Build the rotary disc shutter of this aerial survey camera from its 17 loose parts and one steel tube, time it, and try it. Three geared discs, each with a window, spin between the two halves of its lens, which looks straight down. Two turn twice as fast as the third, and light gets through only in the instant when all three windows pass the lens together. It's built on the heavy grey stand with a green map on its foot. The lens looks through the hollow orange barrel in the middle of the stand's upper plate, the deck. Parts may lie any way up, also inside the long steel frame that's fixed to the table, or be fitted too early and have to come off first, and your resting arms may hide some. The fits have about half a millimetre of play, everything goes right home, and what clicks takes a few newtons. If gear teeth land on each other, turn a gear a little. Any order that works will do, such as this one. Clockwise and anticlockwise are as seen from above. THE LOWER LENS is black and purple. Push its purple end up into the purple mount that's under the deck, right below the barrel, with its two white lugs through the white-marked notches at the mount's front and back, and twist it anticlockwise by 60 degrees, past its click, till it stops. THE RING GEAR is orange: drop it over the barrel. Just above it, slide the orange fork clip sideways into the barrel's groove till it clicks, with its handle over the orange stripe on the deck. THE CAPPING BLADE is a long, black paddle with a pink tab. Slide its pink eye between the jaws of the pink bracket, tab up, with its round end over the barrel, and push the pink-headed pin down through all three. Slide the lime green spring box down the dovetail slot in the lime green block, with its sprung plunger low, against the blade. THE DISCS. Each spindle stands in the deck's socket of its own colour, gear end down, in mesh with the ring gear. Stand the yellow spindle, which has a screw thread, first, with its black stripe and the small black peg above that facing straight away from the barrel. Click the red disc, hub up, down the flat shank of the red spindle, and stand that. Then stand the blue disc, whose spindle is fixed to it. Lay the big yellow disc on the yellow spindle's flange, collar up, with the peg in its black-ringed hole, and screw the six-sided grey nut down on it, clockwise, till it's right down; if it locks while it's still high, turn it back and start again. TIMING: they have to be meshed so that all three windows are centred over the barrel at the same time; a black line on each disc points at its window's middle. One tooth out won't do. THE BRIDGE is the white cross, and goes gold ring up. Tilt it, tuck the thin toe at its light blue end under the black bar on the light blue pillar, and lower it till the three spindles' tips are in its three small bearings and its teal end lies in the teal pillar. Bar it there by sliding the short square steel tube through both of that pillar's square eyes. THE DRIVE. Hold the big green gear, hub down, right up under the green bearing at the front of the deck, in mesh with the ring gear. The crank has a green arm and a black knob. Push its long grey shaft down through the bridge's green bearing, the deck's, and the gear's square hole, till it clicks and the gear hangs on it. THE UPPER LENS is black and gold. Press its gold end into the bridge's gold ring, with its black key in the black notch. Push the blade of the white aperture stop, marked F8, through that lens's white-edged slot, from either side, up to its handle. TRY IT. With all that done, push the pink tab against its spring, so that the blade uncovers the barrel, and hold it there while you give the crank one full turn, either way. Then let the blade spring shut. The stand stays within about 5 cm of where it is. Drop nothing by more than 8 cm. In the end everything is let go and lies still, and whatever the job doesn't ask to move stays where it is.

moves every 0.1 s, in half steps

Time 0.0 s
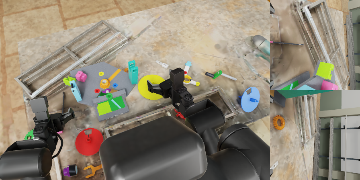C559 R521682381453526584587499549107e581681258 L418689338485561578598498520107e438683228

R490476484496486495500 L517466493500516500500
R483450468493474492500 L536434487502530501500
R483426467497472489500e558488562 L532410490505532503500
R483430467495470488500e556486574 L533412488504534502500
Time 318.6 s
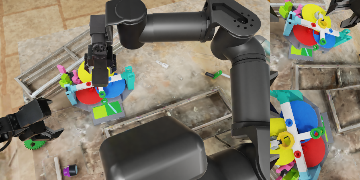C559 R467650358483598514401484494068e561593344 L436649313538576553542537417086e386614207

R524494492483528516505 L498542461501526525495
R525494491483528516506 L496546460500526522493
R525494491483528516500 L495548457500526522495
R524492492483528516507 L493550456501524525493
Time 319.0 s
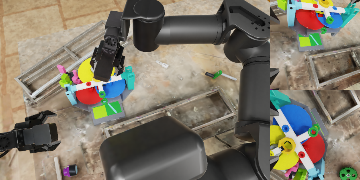C559 R471648357474596507405473519075e571596344 L435657305532582548517544412078e389620199

R525492491480526517505 L496550455501524525495
R525492491482528518507 L495552453499526524493
R524494492483528516505 L493554453499526524495
R523492490483526516507 L493554453499524524492
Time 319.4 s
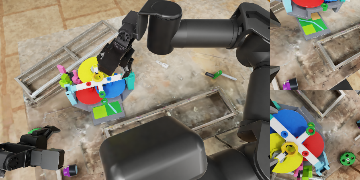C559 R476647356463593501416466542082e581599342 L433667297524587544491547412070e394623191

R524492492482528518505 L493554453499524524495e528514463
R526492493482528518507 L493554453499526524493e528512463
R526494493483528516505 L493554456500524522495
R524492492483528516507e540528487 L491556457500524522492
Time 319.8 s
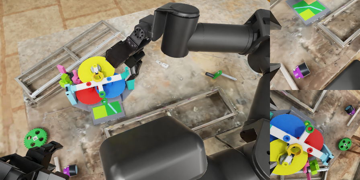C559 R481645355452588498432464564090e591603340 L431677288515590541466544417062e400624184

R523492490483528516505e540530484 L492554455499524524495
R523492490480528517507 L491552457501524525493
R524492492482528518505 L493550458501526525495
R525492495483528516507 L494550459499526524494
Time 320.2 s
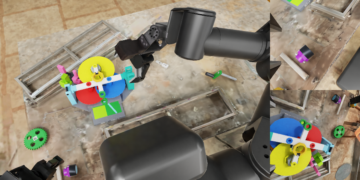C559 R486644354441581498452467581098e599608336 L429687280505591541443536426054e404623178

R526492493483528516500 L493548461500524522500
R523490494483528516506 L495546461501524523500e525502477
R525490495483528516500 L495546461501524525500e524504479
R525490495483530516500 L499542468499524524500
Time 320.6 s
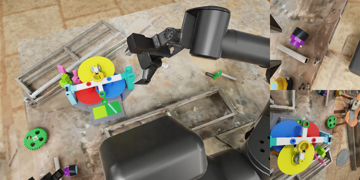C559 R491642353432573502475474593104e606610331 L426696273494590543425524439052e408622174

R525492495483530516500 L500540469499526524500
R523492494485528517500 L501536471501526523500
R522492496485526515500 L502530474501522521500
R514494498490516511500 L505520482498514512500
